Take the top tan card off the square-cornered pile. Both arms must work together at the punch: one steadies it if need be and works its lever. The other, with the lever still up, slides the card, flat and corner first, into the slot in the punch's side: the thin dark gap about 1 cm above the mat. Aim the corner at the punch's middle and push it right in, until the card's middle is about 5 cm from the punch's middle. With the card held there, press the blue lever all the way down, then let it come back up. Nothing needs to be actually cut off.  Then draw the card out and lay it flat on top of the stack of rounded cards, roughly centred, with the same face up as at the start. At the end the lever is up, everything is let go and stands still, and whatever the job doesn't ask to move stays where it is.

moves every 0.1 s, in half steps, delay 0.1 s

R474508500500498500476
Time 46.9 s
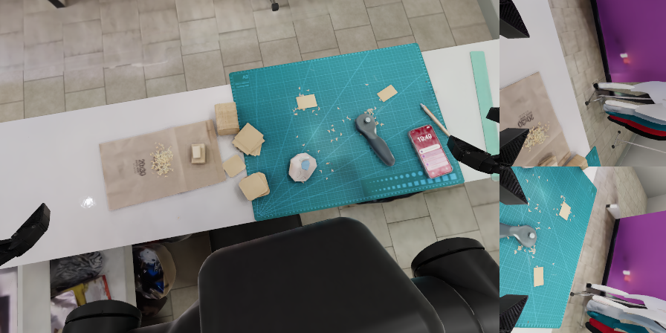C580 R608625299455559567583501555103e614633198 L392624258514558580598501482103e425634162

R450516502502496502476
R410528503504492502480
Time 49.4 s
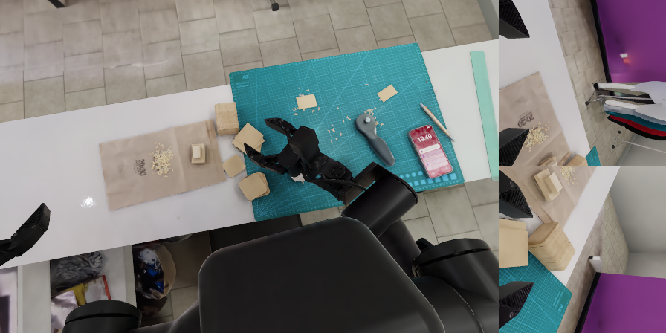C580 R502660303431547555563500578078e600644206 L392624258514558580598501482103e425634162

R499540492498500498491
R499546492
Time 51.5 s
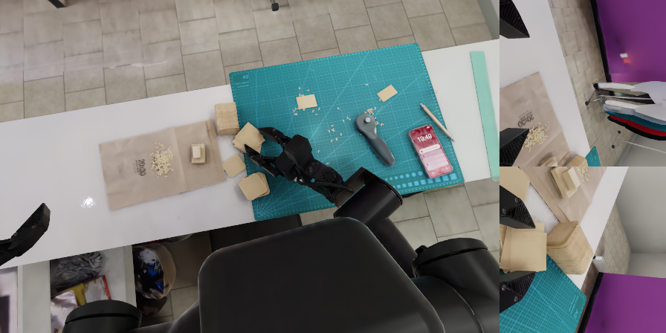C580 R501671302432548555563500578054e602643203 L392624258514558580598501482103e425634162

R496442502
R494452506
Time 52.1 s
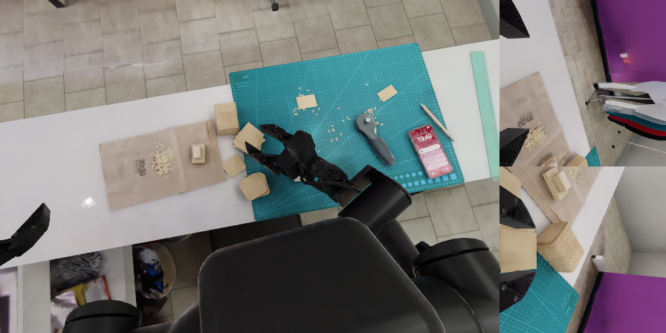C580 R502664302432548555563500578054e601644205 L392624258514558580598501482103e425634162

R498494502
hold
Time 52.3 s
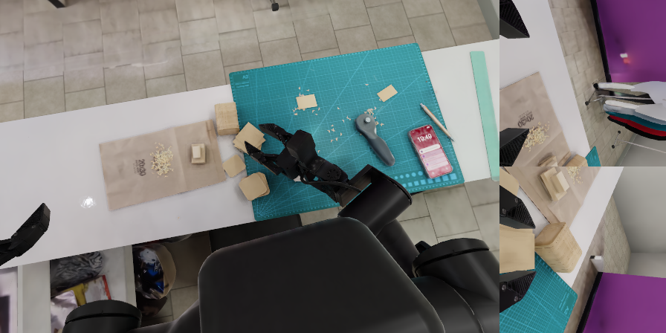C580 R501664302432548555563500578054e601644205 L392624258514558580598501482103e425634162

hold
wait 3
R502508500500500500513
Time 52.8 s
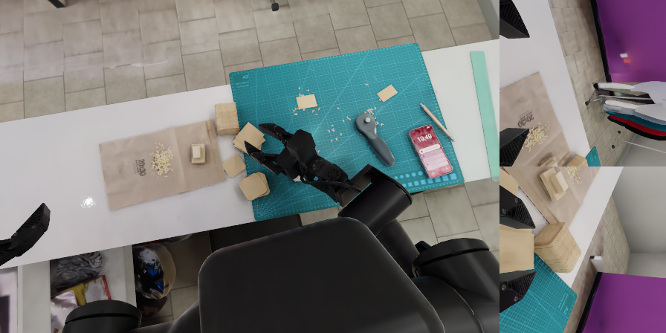C580 R501664302431547555563500578054e601644205 L392624258514558580598501482103e425634162

R502518502500500500513
R504532500498500500510
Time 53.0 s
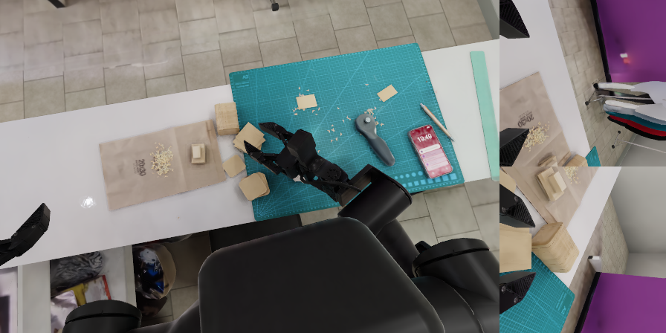C580 R501664302431546556563500578063e601644205 L392624258514558580598501482103e425634162

R504538498
R506536498
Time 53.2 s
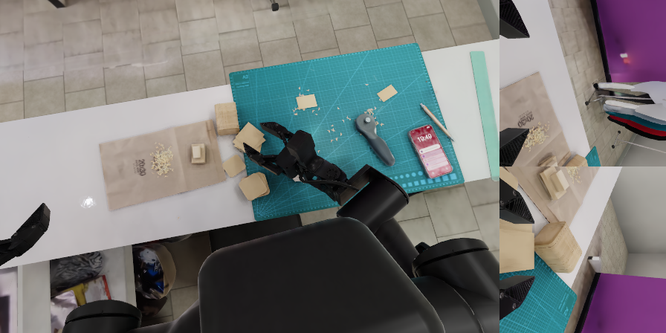C580 R501666303431546556563500578066e601644204 L392624258514558580598501482103e425634162

R504532496
R504524496
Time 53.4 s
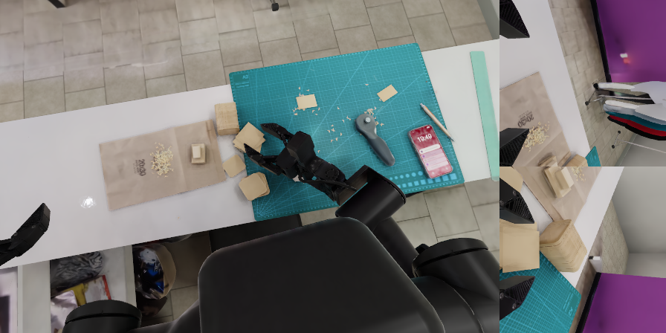C580 R501669303431546556563500578066e601643204 L392624258514558580598501482103e425634162

R502520496
R502514496
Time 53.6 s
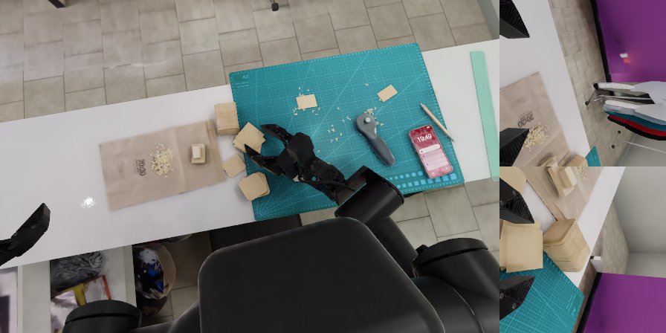C580 R501670303431546556563500578066e602643203 L392624258514558580598501482103e425634162

R502510496
R502508496
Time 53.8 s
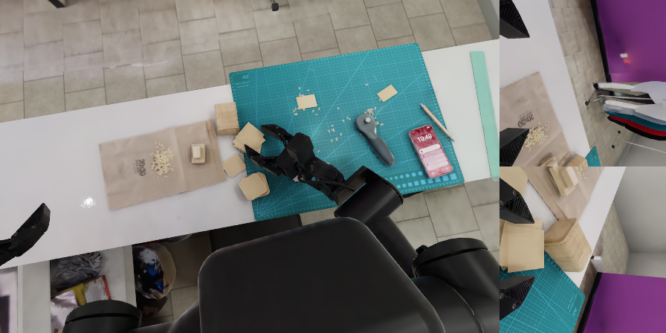C580 R501671303431546556563500578066e602643203 L392624258514558580598501482103e425634162

R502508496
R502508496
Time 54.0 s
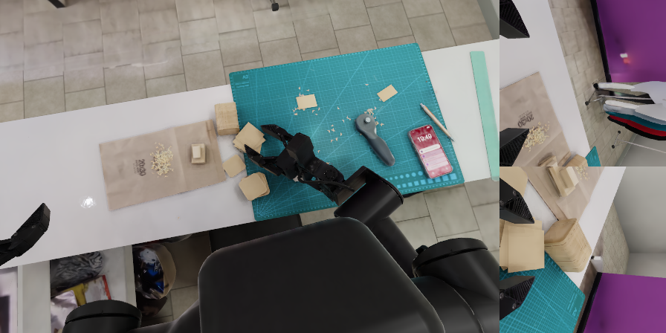C580 R502671303431546555563500578066e602643203 L392624258514558580598501482103e425634162

R500504498
hold
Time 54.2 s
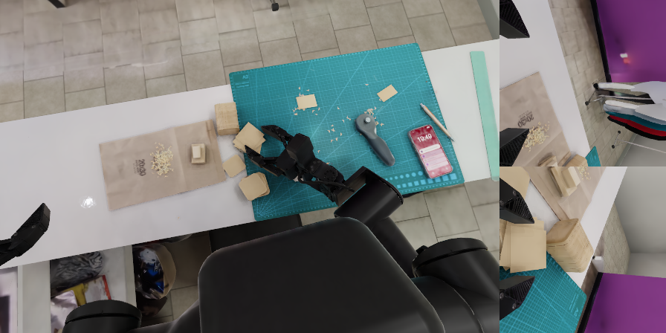C580 R502671302431547555563500578066e602643203 L392624258514558580598501482103e425634162

hold
hold
R500502500500500500487
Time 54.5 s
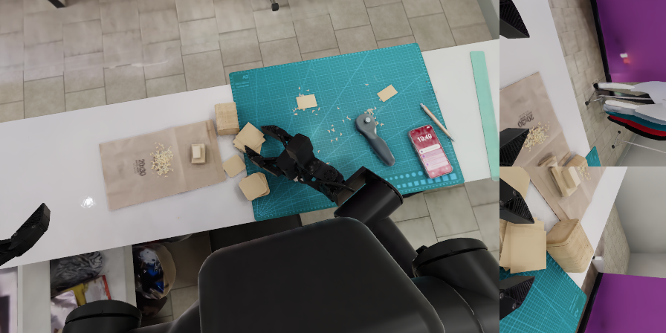C580 R502671302431547555563500578066e602643203 L392624258514558580598501482103e425634162

R500502500500500500487
R500500500500500498490
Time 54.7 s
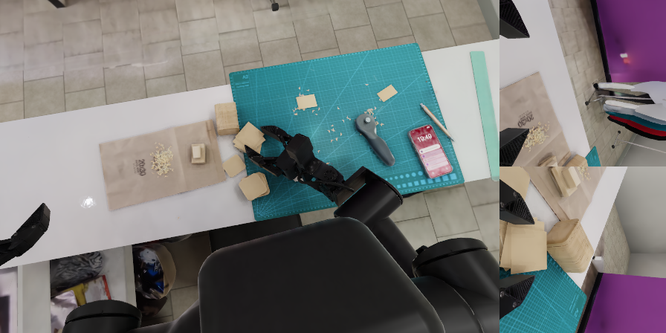C580 R501671302431547555563500578058e602643203 L392624258514558580598501482103e425634162

hold
hold
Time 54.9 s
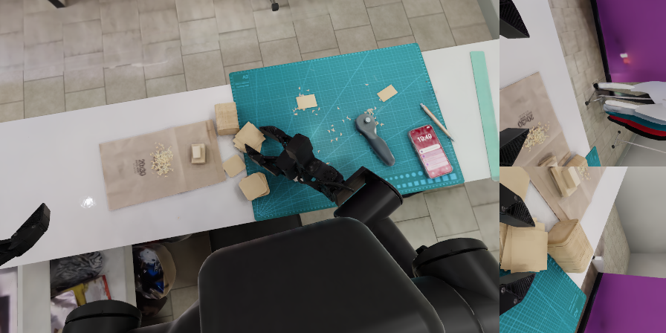C580 R501671302431547555563500578058e602643203 L392624258514558580598501482103e425634162

hold
R500492500500500500506
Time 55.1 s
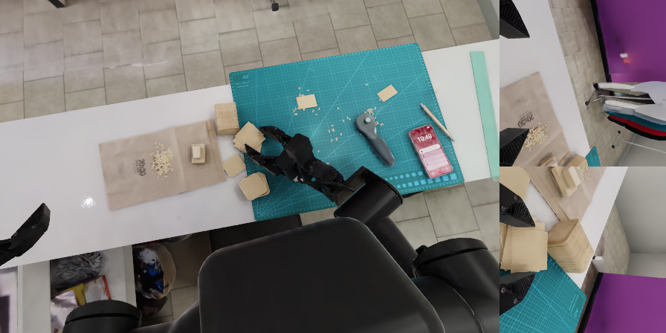C580 R501671302431547555563500578058e602643203 L392624258514558580598501482103e425634162

R500484500
R500462500
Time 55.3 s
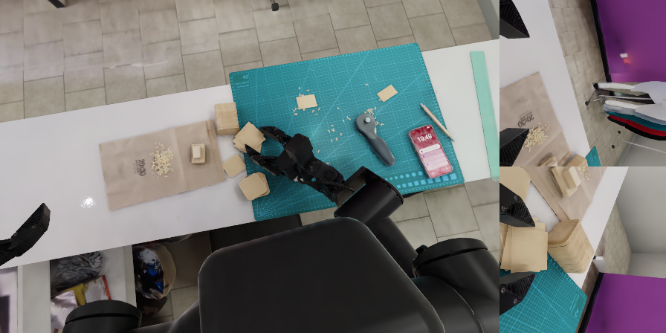C580 R502671302432548555563500578058e602643203 L392624258514558580598501482103e425634162

R498442502
R496452506
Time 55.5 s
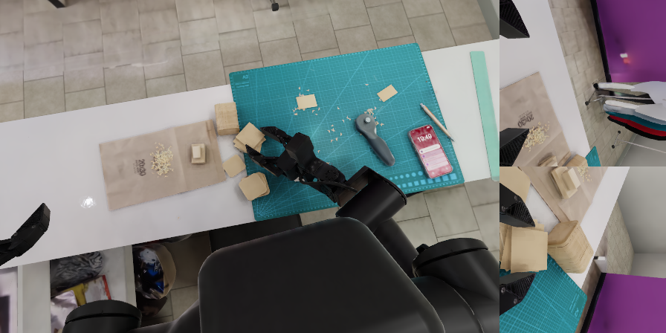C580 R502667301432549555563500578058e601643204 L392624258514558580598501482103e425634162

R496474506
R498490504
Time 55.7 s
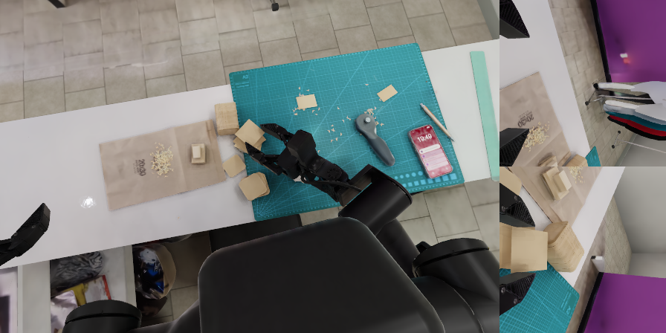C580 R502665302432548555563500578058e601644205 L392624258514558580598501482103e425634162

R498490502
R498492502
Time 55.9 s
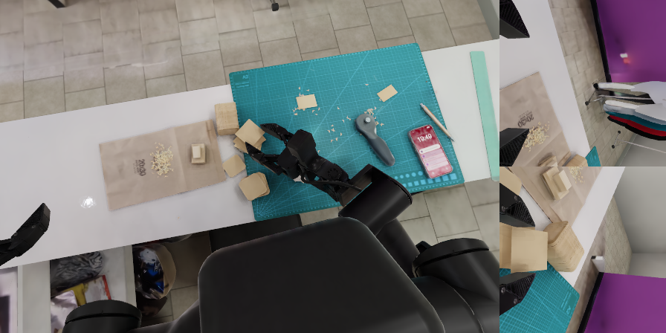C580 R502665302432548555563500578058e601644205 L392624258514558580598501482103e425634162

R498492502
R498494502
R498494502
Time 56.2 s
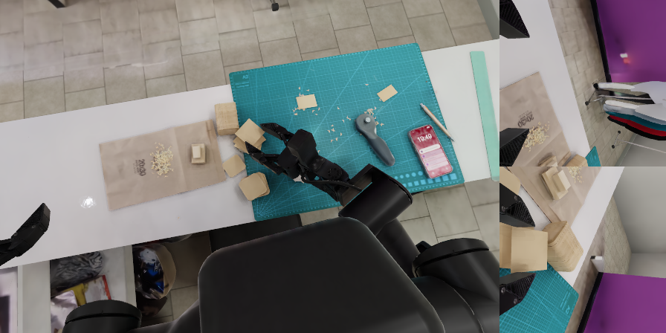C580 R502664302432548555563500578058e601644205 L392624258514558580598501482103e425634162

R498496500
hold
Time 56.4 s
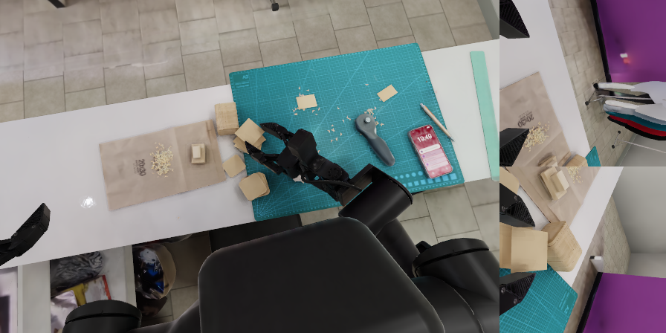C580 R502664302431547555563500578058e601644205 L392624258514558580598501482103e425634162

hold
hold
R508498495500488500500 L523502514500506500476
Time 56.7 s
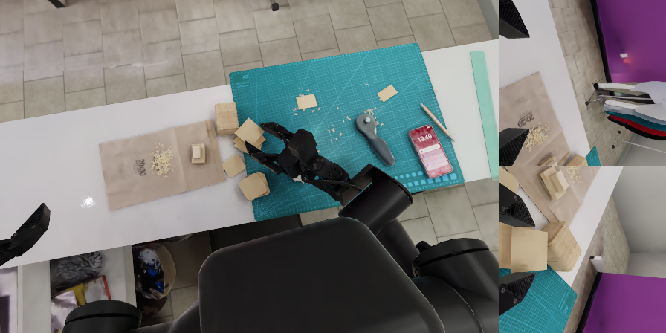C580 R502664302431547555563500578058e601644205 L392624258514558580598501482103e425634162

R517496489500478500500 L544506527498514502476
R535500493502468496500 L581510548498524502480
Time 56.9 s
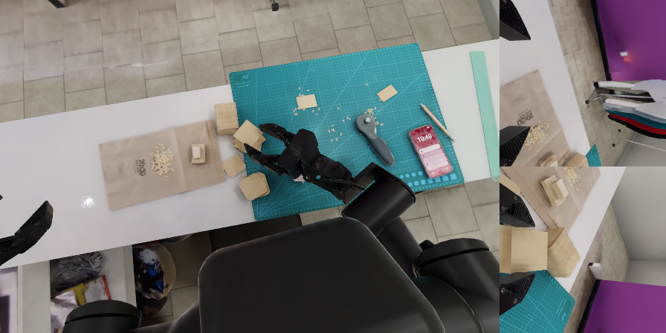C580 R502663300427546550557501582058e604643206 L395624260516558580598501479094e425635163

R539502485500458496500 L604514562498530502491
R547504491500456494500 L627518568498538504500
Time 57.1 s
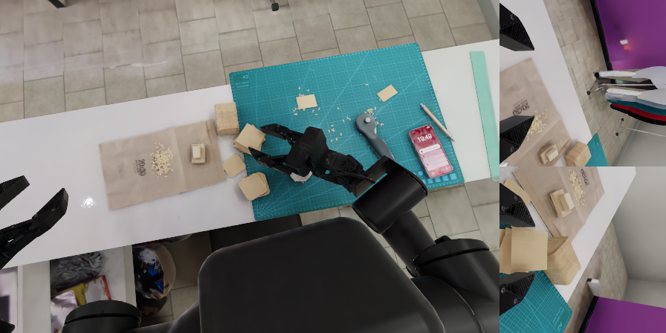C580 R505662297419547535540501591058e612639211 L406626267525559577595501468079e422635166

R543502493502456496500 L639522571498542504500e455492541
R540502495502454496500 L645526567496544504500e450490550
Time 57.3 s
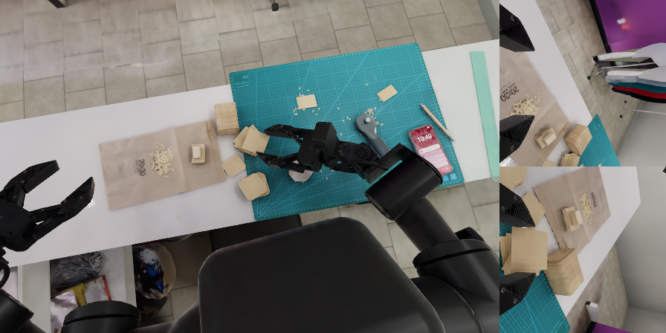C580 R508662295414547521524501597058e618635216 L420628274535560572589502455079e418634170

R538506495500452496500 L644528559496544504500
R534506499502456496500 L650528553498546504500
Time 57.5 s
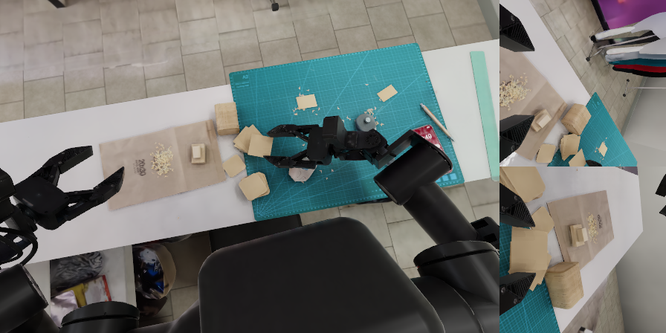C580 R512662293412547504505501600058e621632223 L435632280545562565581502442079e414634176

R528506498500460496500 L651532547496546504500
R520504499500468498500 L652536539496546504500
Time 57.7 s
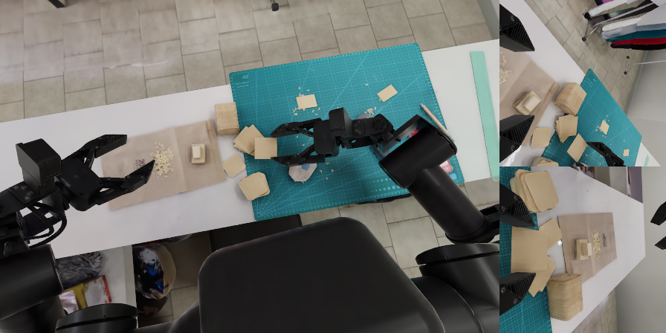C580 R514662292413548493493501600058e623630228 L446634284551563558574502433079e410634182

R514502505502478498500 L650538537498544504500
R508504503500490498500 L650542527498544504500
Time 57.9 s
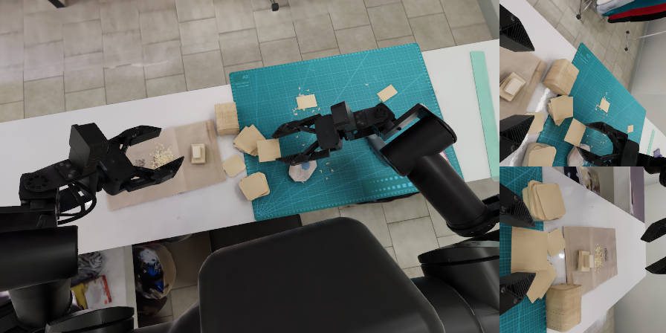C580 R516662291414548482480501598058e623629233 L466640289561565546559502420079e407633195

R504504504 L651544519498544504500e488486611
L637544512498540504500e498486604
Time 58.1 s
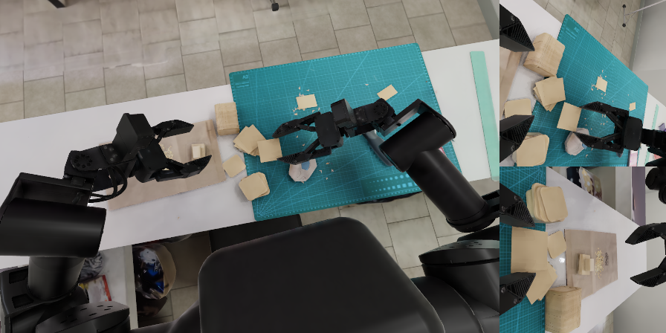C580 R516662292415549482479501598058e623629234 L478644291565566538550501413079e406633202

L622542507498536504500
L606538502498530504500
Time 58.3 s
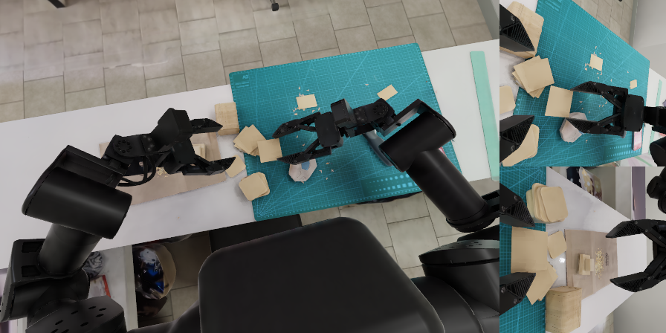C580 R516662292415549482479501598058e623629234 L494650291570567526534500406079e407632214

L592532499500526502500
L572524499500522502500
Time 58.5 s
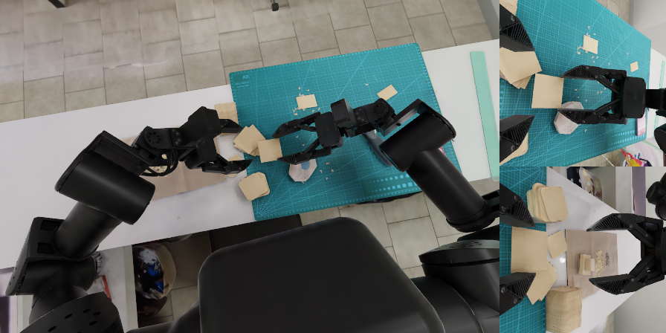C580 R517662292415549482479501598058e623629234 L504653291571568519525500403079e409632221

L554522496498516502500
L530510498500508500500
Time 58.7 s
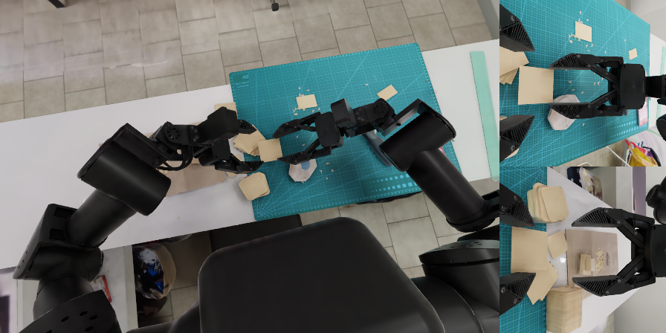C580 R517663292415549482479501598058e623629234 L509656291572568514520500402079e411632225

L510502499
hold
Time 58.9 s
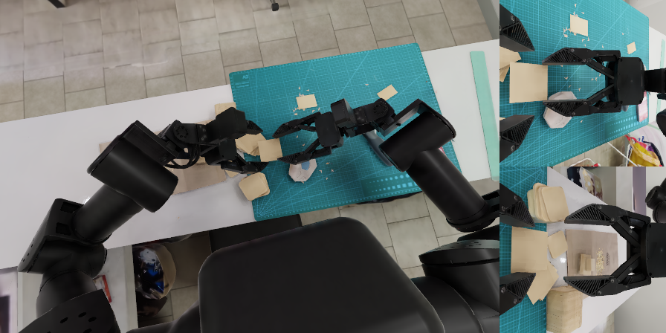C580 R517663292415549482479501598058e623629234 L511656291572568514519500402079e412632226

hold
L508506503500500500489
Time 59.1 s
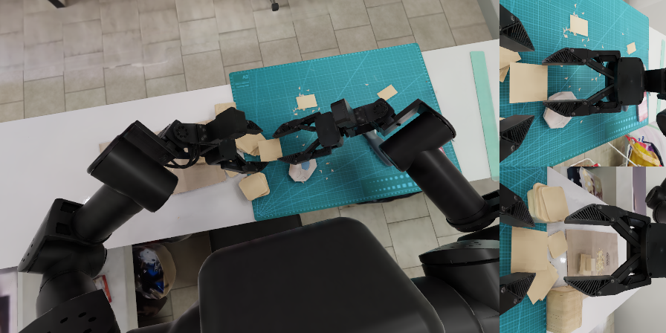C580 R517663292415549482479501598058e623629234 L511656291572568514519500402079e412632226

L516512505498500500489
L516522503498500500491
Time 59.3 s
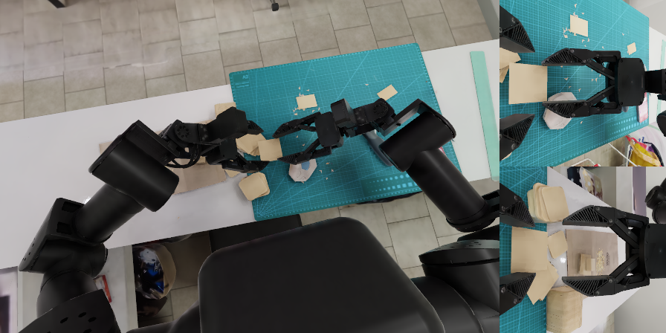C580 R517663292415549482479501598058e623629234 L511657291572568513519500402074e412633227

L512528503
L508530499
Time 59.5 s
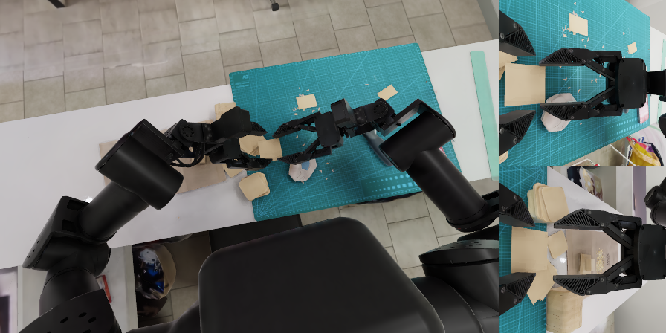C580 R517663292415549482479501598058e623629234 L513659292572568514519500402068e413633227

L504528496
L502520496
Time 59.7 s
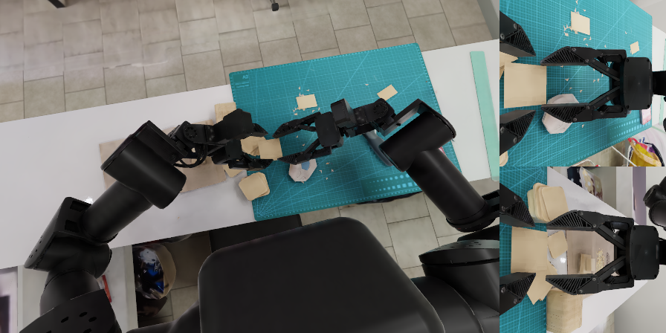C580 R517663292415549482479501598058e623629234 L513661292572568514519500402068e414634226

L500516496
L500510498
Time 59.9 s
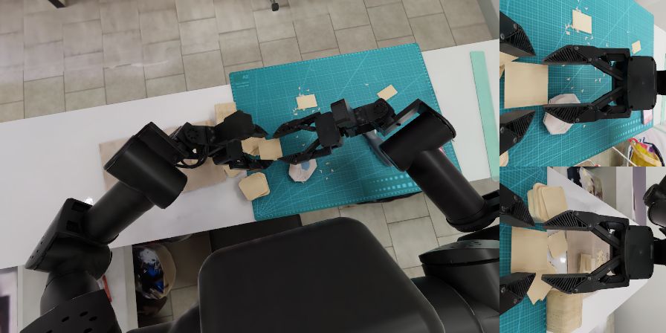C580 R517663292415549482479501598058e623629234 L514663292572568513519499402068e414634226

L500506498
hold
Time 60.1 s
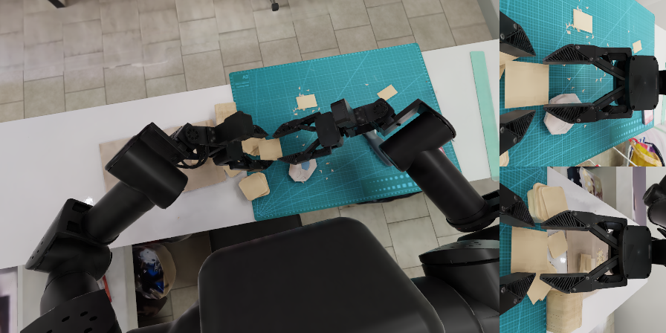C580 R517663292415549482479501598058e623629234 L514663292572568513519499402068e414634225

hold
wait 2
L500502498500500500486
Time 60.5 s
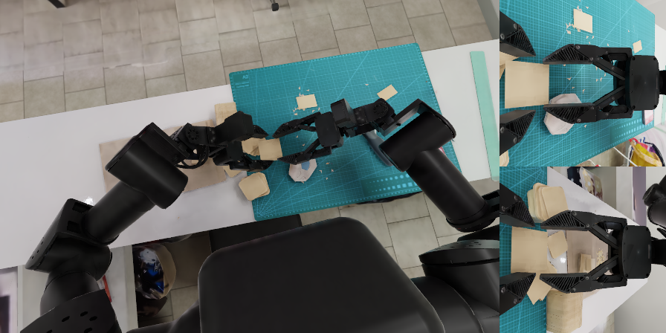C580 R517663292415549482479501598058e623629234 L514663292572568513519499402068e414634225

L500502500500500500486
L500500500500500500490
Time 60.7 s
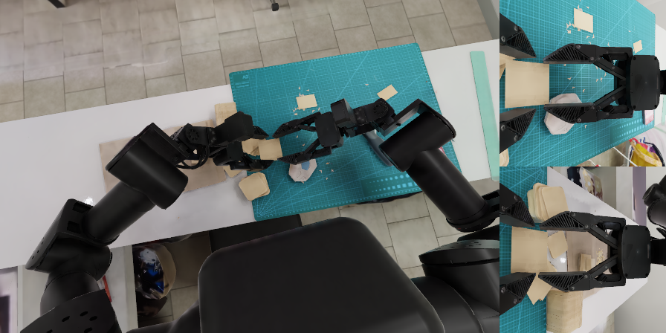C580 R517663292415549482479501598058e623629234 L514664292572568513519499402061e414634225

hold
hold
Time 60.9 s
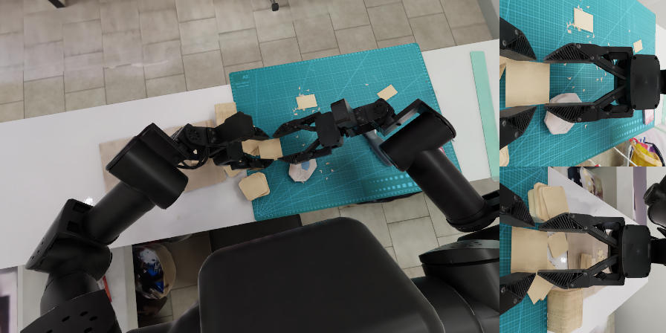C580 R517663292415549482479501598058e623629234 L514664292572568513519499402058e414634225

hold
L498500500500500500506
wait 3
R500498500500500500526
R500498500500500500526
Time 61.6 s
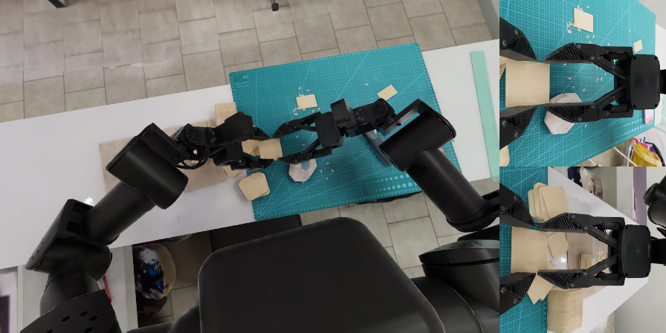C580 R517663292415549482479501598063e623629234 L514664292572568513519499402058e414634225

R518490501500500500520
R536482505500502498508
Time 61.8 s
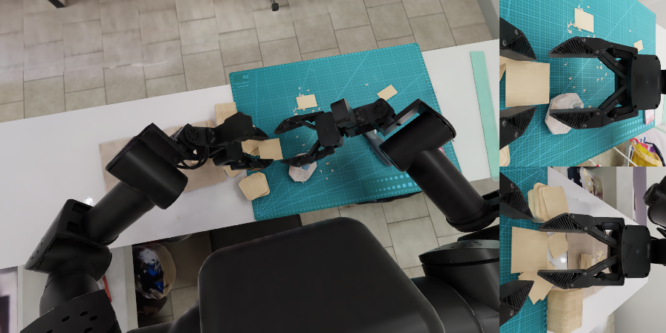C580 R518662292415549481479501598082e624628234 L514664292572568513519499402058e414634225

R554478500503506488500 L504502500500494500500
R565474491503510480500 L508508499500490500500
